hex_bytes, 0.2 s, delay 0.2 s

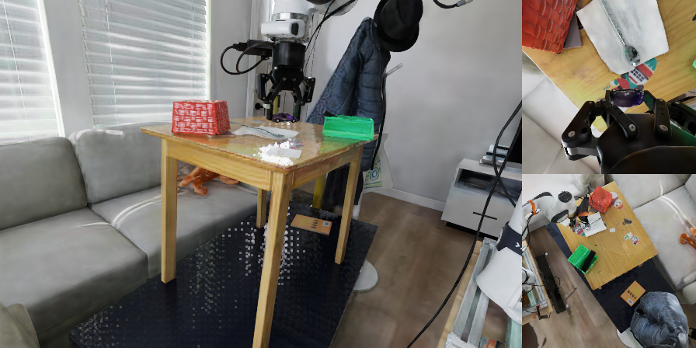R 59 80 683, 0 100 0, 94 0 33, 68. Camera 146, 2 32 95, 100 -7 0

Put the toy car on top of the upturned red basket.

8A474B76581582B7FBB11
